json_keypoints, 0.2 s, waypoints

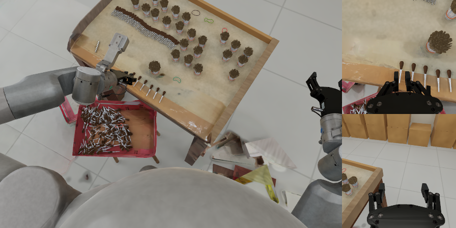R 568 -231 199, 95 15 -27, 16 -99 1, 69. L 410 348 43, 60 1 -80, 3 -100 1, 13. Camera 114 41 791, 29 13 -95, 42 -91 0
{"right": {"points": [453.4, -249.3, 231.0, 560.5, -186.9, 198.5, 574.7, -275.2, 199.1]}, "left": {"points": [337.9, 347.5, 139.0, 410.4, 332.2, 43.2, 409.6, 364.8, 43.0]}}

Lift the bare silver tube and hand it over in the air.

{"left": {"points": [343.0, 381.8, 137.9, 415.3, 368.9, 41.6, 413.3, 401.5, 41.2]}}
